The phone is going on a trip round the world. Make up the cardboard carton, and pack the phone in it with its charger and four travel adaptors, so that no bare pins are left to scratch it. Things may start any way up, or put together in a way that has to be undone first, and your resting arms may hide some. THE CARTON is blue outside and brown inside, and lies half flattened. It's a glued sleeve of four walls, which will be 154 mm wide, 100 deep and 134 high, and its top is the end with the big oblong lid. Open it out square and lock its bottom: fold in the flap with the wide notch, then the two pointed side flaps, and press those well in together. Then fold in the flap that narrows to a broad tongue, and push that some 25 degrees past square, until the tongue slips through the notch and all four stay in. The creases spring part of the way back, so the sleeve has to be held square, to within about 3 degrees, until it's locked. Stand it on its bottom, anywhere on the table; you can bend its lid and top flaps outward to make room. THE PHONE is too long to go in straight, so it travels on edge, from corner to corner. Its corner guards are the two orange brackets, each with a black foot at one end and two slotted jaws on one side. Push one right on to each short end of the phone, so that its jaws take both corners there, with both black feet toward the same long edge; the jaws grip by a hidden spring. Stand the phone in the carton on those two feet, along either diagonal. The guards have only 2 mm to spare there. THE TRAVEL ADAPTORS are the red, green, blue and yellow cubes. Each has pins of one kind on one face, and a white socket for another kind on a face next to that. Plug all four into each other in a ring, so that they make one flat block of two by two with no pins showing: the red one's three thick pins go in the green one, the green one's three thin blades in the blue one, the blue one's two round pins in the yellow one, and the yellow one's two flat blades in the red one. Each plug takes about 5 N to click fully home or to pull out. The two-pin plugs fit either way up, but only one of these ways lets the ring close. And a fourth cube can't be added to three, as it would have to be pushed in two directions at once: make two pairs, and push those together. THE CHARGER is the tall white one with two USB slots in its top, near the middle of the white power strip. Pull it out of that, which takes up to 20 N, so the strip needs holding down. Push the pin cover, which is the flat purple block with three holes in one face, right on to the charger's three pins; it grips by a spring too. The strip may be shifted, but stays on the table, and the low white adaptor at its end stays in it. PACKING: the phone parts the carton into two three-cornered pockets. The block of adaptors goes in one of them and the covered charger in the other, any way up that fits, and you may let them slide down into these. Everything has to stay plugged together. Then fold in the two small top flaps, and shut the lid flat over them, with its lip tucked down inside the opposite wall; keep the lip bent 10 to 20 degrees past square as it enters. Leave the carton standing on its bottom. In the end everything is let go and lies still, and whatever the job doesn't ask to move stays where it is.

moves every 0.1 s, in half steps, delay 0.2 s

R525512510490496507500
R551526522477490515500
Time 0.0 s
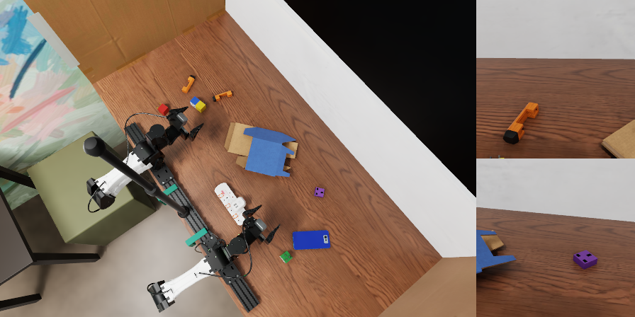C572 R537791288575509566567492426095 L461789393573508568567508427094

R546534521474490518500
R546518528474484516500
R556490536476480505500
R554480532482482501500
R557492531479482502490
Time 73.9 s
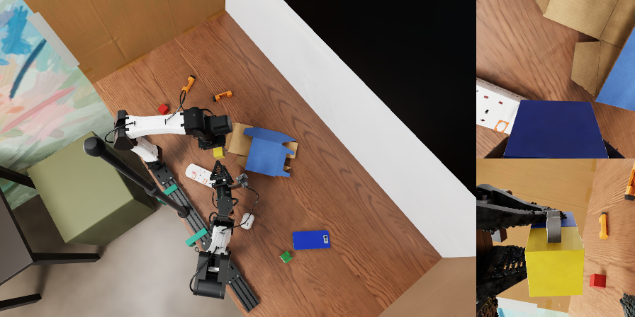C572 R489783338488502599525597501064 L487784357525597504596475511036

hold
R498500520503500500500
R494498535
R495500544503502500500
R502478546508504499500
R507470542508506499500
R507476537506506499500
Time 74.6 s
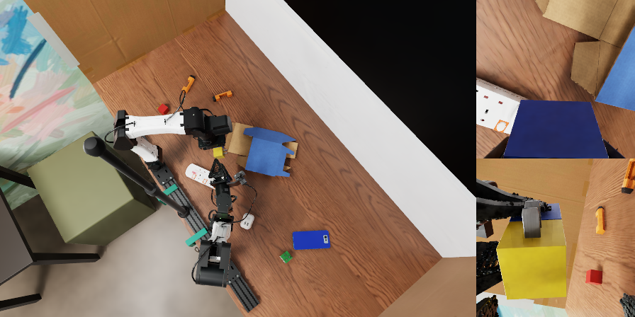C572 R487786342486503599525597501064 L487784357525597504596475511036

R507476532506504499500
R507478527506504499500
R506476526508504499500
R504476528508504499500
R505478531506504499500
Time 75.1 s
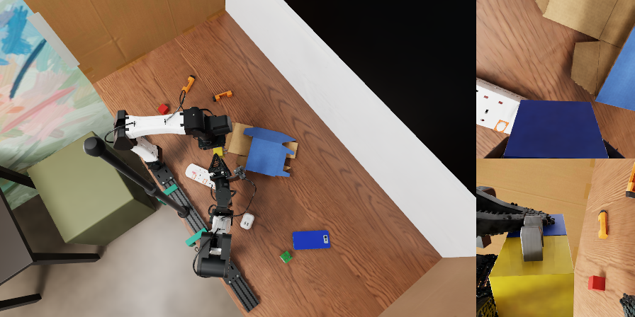C572 R486786346486502599525597501064 L487784357525597504596475511036

R507476525506504499500
R509476519506504499500
R507480515506504499500
R508480513506504499500
R508480513506504499500
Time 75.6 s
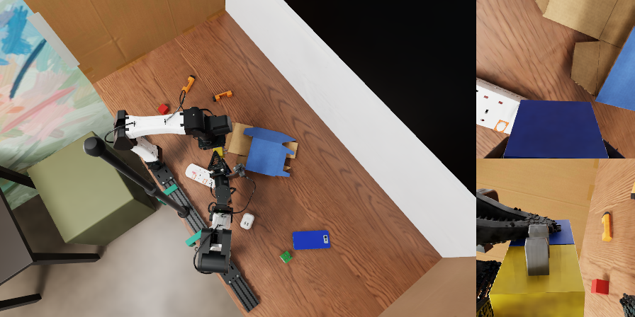C572 R486785349486501599525597502064 L487784357525597504596475511036

R508480513506504499500
R506484512
R505492506
R503496502
hold
hold
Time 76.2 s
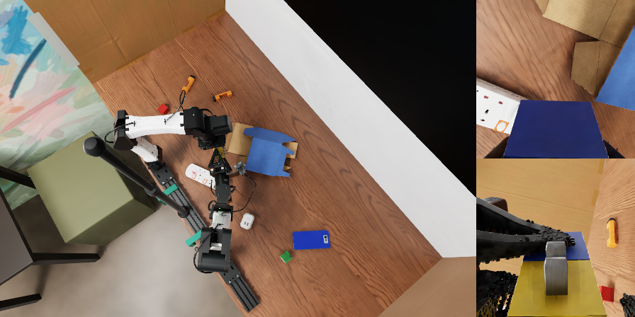C572 R487783350488499599526597504064 L487784357525597504596475511036

R500498500500500500460
R500500500500500500460
R500500500500500500460
R500502500498500499465
R500502500498500499465
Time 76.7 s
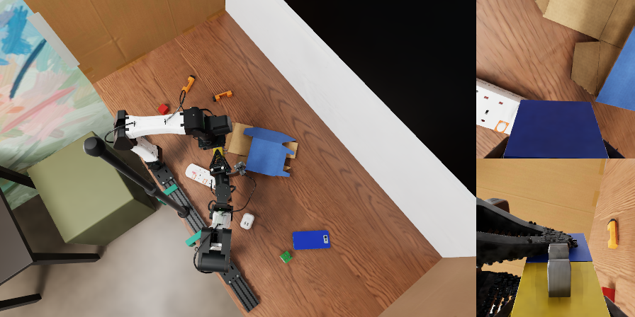C572 R487783350488499599526597504036 L487784357525597504596475511036

R500500500498500499465
hold
hold
hold
hold
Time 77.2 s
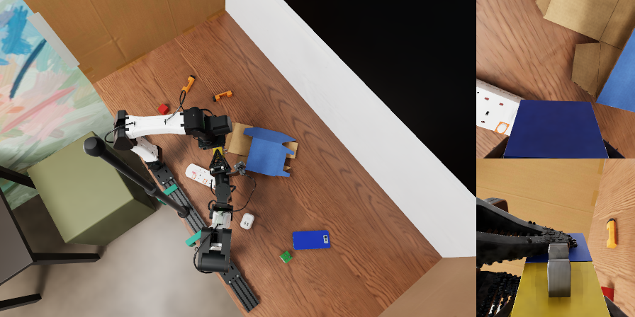C572 R487783351488499599526596504036 L487784357525597504596475511036

R504500498497500500490 L499498504502498501490
R507500497497502500490 L500498510507496500490
R502502497 L499498512504494501490
R498502496503504500490 L498498516503490500490
R502502497504502501490 L498500516502492501490
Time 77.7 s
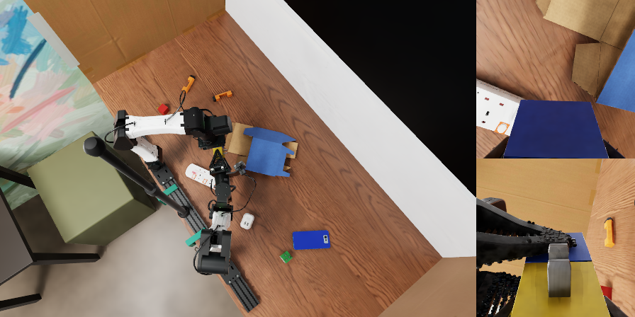C572 R487783351488501599526597502036 L487784357525597504596475511036

R508504496506502502490 L499500514500496500490
R506504495504498501490 L499498514503498500490
R503506492499496502490 L499498512504502501490
R500504493497498500490 L499498512509500501490
R499504492494500501490 L499498514512496501490
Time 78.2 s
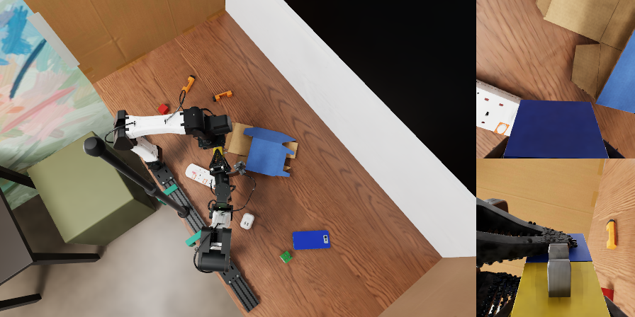C572 R487783351488499599526596504036 L487784358525597504596475511036

R499504492497502500490 L499498519509492501490
R499504494502504501490 L496498526507488500490
R505506494504504501490 L497498525507490500490
R509506494506502502490 L498500526504492501490
R507506493502498501490 L497498525507496500490
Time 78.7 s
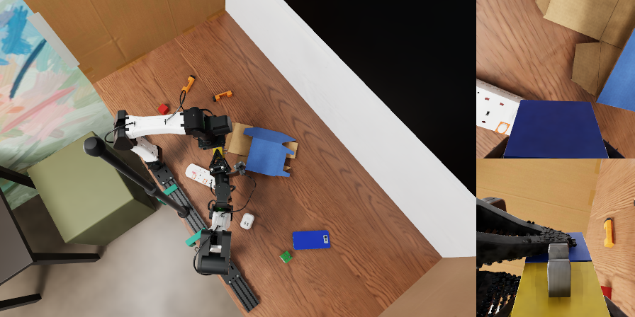C572 R487783350488501599526596502036 L487784357525597504596475510036

R504508491497496500490 L498498523510498503490
R504506491 L498498523512498501490
R504504491 L498498523512496501490
R505506494 L498498526512496501490
R505506494 L498498526512496501490
